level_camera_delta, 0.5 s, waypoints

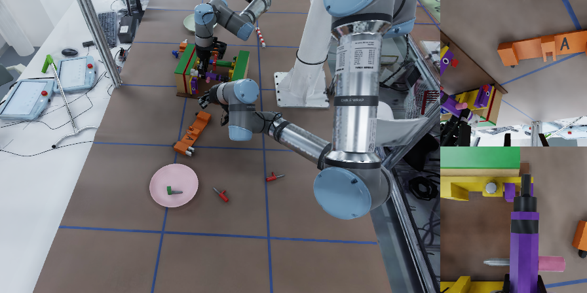R -81 874 1051, -3 100 -1, -24 -2 -97, 31. L -69 785 806, -49 65 58, -68 14 -72, 35. Camera 1026, 0 82 58, 100 0 0

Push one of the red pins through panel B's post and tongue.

R501519504499496493469 L528506470484512510501
